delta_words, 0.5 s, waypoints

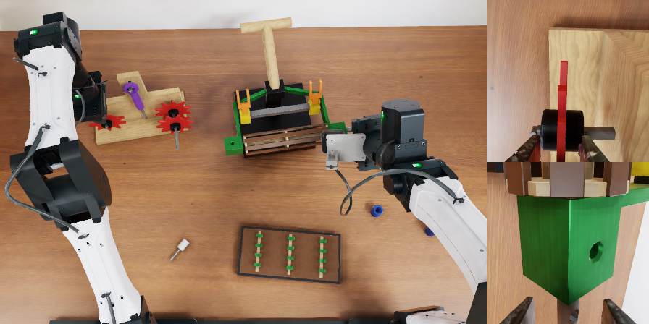R 218 751 372, -17 70 69, -10 -71 70, 34. L -327 773 422, 0 100 0, -17 0 99, 20. Camera 881, -2 93 37, 100 2 0

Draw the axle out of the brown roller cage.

R left 1 near 1 tipaway 0 close 33 L right 2 up 1 away 1 tipaway 1 close 1
